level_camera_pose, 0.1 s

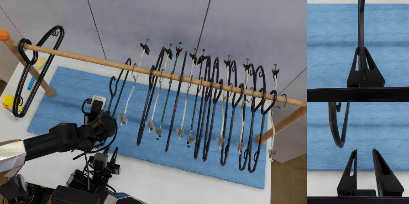R -154 912 225, 23 29 93, 97 0 -24, 27. L -163 814 332, 18 65 74, 97 0 -23, 4. Camera 982, 0 91 42, 100 0 0
R462728306523529593597500476027 L459704333518565574597500477004

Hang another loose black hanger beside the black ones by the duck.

R473720302523526594597499476028 L456704334518565574597500476000
